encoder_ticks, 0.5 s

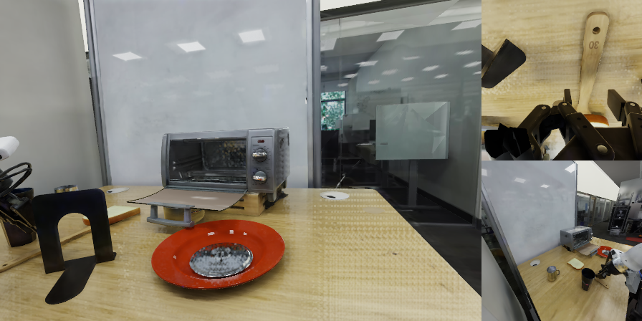R joints -94 -20 122 -169 4 204 32, 404 122 56, 48 -5 -87, 6 100 -3, 50. Camera 93 -482 257, 93 34 -14, 34 -94 -6
982,1825,3438,128,2094,4369,2411,50

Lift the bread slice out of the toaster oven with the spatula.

1702,1884,2743,88,2214,4183,2269,50
